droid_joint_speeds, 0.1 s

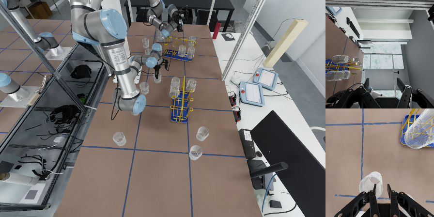R joints 22 -62 112 -94 106 75, 313 -121 98, 0 6 -100, -1 -100 -6, 40. L joints -46 -126 -95 -185 -104 -122, 512 26 497, 30 -96 0, 0 0 100, 88. Camera 403 -1122 1004, -2 57 -82, 100 5 1

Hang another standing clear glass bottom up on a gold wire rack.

[0.00, 0.00, -0.01, 0.00, 0.01, 0.00, 1.00, 0.00, 0.00, 0.00, 0.00, 0.00, 0.00, 0.00]
